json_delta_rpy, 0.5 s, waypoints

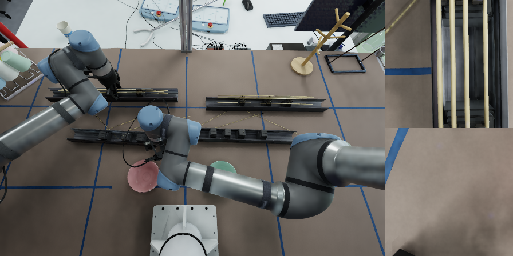R 383 98 27, 0 0 -100, -36 93 0, 87. L 631 322 80, 0 1 -100, 100 0 0, 58. Camera 164 -16 808, 37 -2 -93, -1 -100 2

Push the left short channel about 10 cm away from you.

{"right": {"position": {"x": -0.3, "y": 1.0, "z": -14.4}, "rotation": {"roll": 0.2, "pitch": 0.2, "yaw": 0.1}}, "left": {"position": {"x": 0.3, "y": -0.6, "z": 46.1}, "rotation": {"roll": -0.1, "pitch": -0.1, "yaw": 0.0}, "grip": 0.20}}
